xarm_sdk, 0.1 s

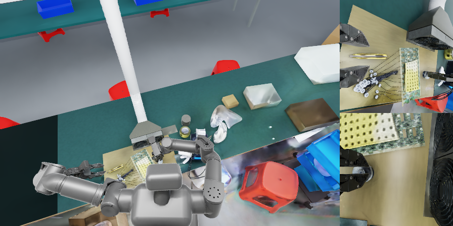R 336 63 43, 2 2 -100, 42 -91 0, 14. L 230 454 114, 34 -62 -71, -88 -48 0, 43. Camera -86 -45 1424, 52 2 -85, 3 -100 -1
right.set_servo_cartesian([335.6, 62.8, 43.2, -179.8, -1.6, 24.9])
right.set_gripper_position(114)
left.set_servo_cartesian([229.9, 454.4, 114.2, 180.0, -45.0, -61.3])
left.set_gripper_position(336)

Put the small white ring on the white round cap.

right.set_servo_cartesian([335.4, 61.0, 42.1, -180.0, -1.6, 24.9])
right.set_gripper_position(90)
left.set_servo_cartesian([229.9, 454.4, 114.1, 179.9, -44.9, -61.2])
left.set_gripper_position(339)
